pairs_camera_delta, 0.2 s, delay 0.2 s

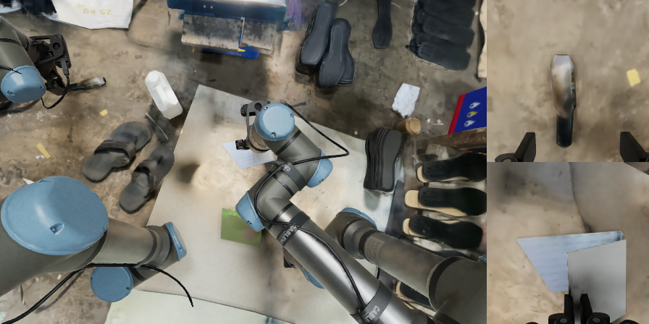R 35 -52 797, -9 8 99, 98 -15 10, 9. L -569 -269 794, -10 5 99, 26 97 -2, 77. Camera 949, 10 -4 -99

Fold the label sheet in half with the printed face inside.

R: position x=-25 y=+4 z=+14 rotation rx=-0.1 ry=+0.0 rz=-0.1 grip=-9 | L: position x=+0 y=+0 z=+0 rotation rx=-0.1 ry=+0.0 rz=+0.1 grip=+1
